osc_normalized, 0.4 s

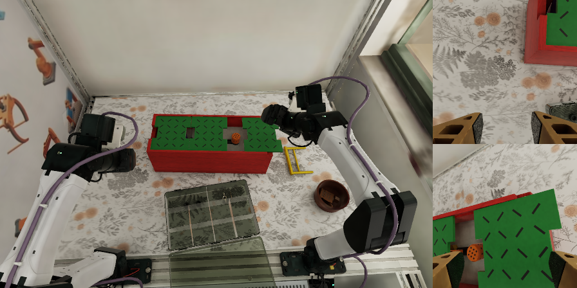R 404 -207 225, 61 31 -73, -15 -86 -49, 68. L 268 269 238, 48 0 -87, 0 -100 0, 40. Camera -102 16 879, 54 -3 -84, -5 -100 1

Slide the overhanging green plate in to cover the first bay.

[0.059, 0.040, -0.046, -0.274, 0.097, 0.144, -0.50, 0.000, 0.000, 0.000, 0.000, 0.000, 0.000, 0.14]
